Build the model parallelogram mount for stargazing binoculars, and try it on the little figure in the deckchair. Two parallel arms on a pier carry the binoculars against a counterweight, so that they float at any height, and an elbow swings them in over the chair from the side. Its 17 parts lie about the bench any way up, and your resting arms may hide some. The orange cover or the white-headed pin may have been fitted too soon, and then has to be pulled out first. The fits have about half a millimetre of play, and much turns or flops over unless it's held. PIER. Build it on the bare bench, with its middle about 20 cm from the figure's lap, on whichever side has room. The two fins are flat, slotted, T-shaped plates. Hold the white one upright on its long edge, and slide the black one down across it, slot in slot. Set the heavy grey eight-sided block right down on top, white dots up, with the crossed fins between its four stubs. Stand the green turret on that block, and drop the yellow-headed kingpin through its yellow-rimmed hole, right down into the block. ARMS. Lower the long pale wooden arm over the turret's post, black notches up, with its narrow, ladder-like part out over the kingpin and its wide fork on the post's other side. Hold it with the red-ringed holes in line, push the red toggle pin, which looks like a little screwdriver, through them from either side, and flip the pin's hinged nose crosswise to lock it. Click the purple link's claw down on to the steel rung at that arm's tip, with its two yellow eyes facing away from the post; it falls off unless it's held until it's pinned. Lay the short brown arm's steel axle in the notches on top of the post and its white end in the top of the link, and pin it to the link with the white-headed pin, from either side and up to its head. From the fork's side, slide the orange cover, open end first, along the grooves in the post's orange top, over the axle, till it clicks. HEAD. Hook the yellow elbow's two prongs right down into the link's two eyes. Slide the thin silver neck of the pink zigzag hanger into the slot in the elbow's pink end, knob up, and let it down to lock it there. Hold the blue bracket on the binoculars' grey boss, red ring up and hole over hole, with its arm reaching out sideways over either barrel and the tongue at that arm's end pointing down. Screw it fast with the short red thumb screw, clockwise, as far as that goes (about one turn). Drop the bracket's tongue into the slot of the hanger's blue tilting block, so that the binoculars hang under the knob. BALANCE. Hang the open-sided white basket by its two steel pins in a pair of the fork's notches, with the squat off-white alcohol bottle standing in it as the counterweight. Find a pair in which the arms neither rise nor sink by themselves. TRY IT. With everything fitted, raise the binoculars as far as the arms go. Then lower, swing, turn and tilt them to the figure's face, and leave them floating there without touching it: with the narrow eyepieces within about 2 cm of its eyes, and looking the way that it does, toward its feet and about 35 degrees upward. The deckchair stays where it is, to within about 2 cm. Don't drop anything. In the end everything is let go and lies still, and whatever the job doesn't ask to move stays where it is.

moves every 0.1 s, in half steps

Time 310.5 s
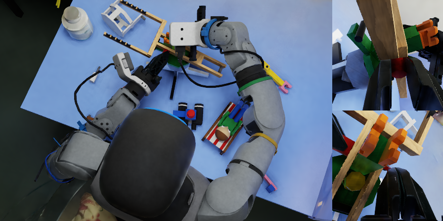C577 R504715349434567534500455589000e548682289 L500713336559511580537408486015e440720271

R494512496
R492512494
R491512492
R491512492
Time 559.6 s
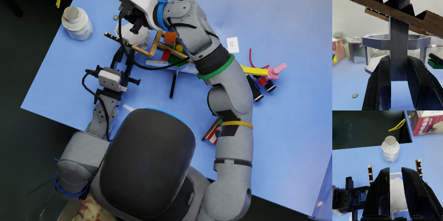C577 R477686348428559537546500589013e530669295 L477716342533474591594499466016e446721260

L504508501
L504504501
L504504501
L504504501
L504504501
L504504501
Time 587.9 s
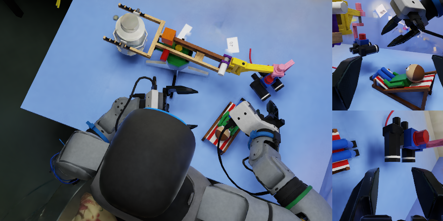C577 R560726305520561577560431540037e571682236 L518720302599484497497499400079e444722270

L502498495
hold
hold
hold
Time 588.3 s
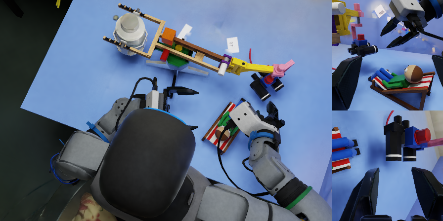C577 R560726305520561576560431540037e571682236 L518720302599484497496498400079e444722270

hold
R500504506
R502510512
R507520521
R512528523499502498500
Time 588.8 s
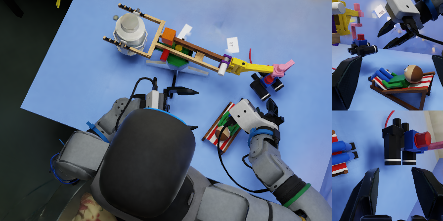C577 R561728308520560577559430540037e571685237 L518720302599484497496498400079e444722270

R511528526
R508528525
R507522521
R506518517
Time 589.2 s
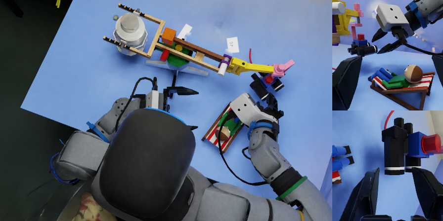C577 R562732312521560577559429539037e570688241 L518720302599484497496498400079e444722270

R505514513
R503510509
R500506506
R499502504
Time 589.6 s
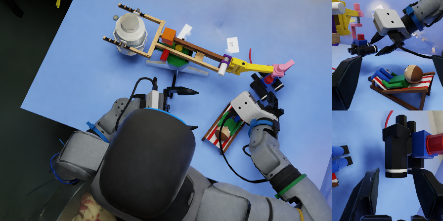C577 R563733313521561577559430540037e570689242 L518720302599484497496498400079e444722270

R498500505
hold
hold
hold
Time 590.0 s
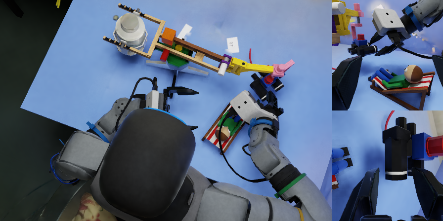C577 R563733313521560577559430540037e570690242 L518720302599484497496498400079e444722270

hold
hold
R502500499500500500462
R500500500500500500462
R500500500500500500476
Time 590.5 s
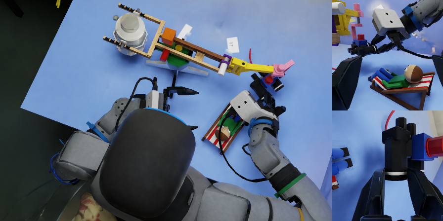C577 R563733314520561577559430540023e570689242 L518720302599484497496498400079e444722270

R500500500500500500477
R500500500500500500477
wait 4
R501496496497496499490
R501490491497492497490
R504482486494486494490
R500476483491482492490
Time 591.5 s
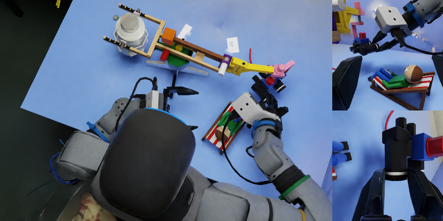C577 R564732312519563576555429545023e571685241 L518720302599484497496498400079e444722270

R499470479488476489490
R497464478487472487490
R492456477488466483490
R486454477486464484490
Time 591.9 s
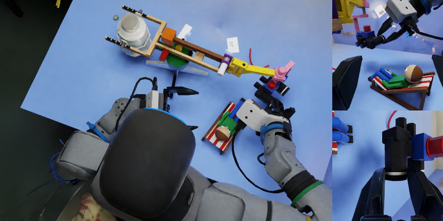C577 R565725307513568572540430559023e571673238 L518720302599484497496498400079e444722270

R482454479488462483490
R479458482488464483490
R481460488490464482490
R482464491490464484490
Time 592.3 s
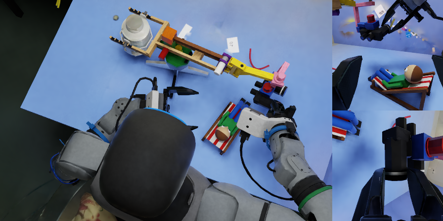C577 R563718304506572569518431570023e569660235 L518720302599484497496498400079e444722270

R486464496492462484490
R487466498494460483490
R487466500495460480490
R485468501495462480490
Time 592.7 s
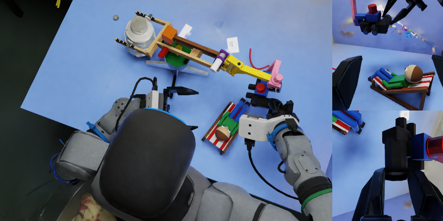C577 R560712303498575567493434574023e565652234 L518720302599484497496498400079e444722270

R486470503498464482490
R486472503498468482490
R491474503500472483490
R491474505501476485490
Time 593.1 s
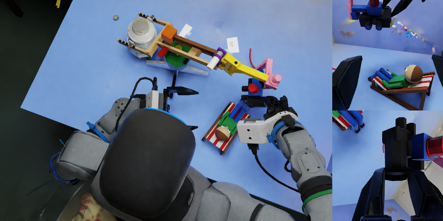C577 R557708303493576565471436572023e563650234 L518720302599484497496498400079e444722270

R493478504501480489490e500504494
R493482504501484491490e502508493
R496490501500490494490
R501500496497494497490
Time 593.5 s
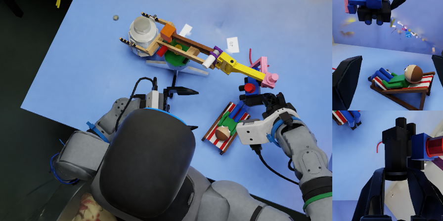C577 R556705304491576564460438568023e563650233 L518720302599484497496498400079e444722270

hold
hold
R501498504
R503498503
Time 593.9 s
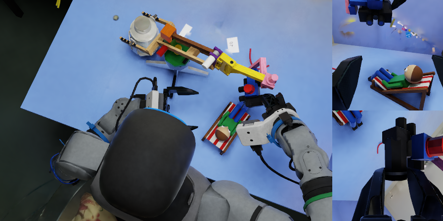C577 R556705304491577564459439568023e563650233 L518720302599484497496498400079e444722270

R503498503
hold
hold
hold
